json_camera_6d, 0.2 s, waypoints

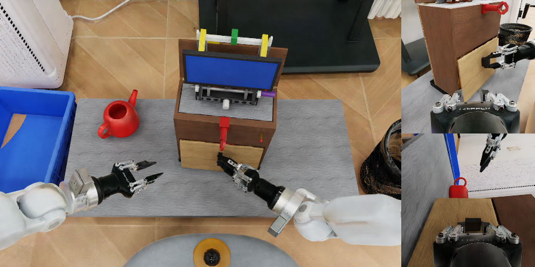R 55 77 1010, -80 -51 31, 1 -53 -85, 32. L -117 94 960, 73 -22 65, 55 75 -36, 35. Camera 1233, 0 -43 -90
{"right": {"position": [0.055, 0.077, 1.010], "rotation": [-0.596, 0.679, -0.428, 0.009, -0.528, -0.849], "gripper": 0.032}, "left": {"position": [-0.117, 0.094, 0.960], "rotation": [0.413, -0.621, -0.666, 0.548, 0.754, -0.362], "gripper": 0.035}}

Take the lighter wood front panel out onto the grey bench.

{"right": {"position": [0.052, 0.097, 0.991], "rotation": [-0.605, 0.670, -0.431, 0.010, -0.534, -0.845], "gripper": 0.000}, "left": {"position": [-0.117, 0.094, 0.960], "rotation": [0.413, -0.621, -0.666, 0.549, 0.754, -0.362], "gripper": 0.036}}
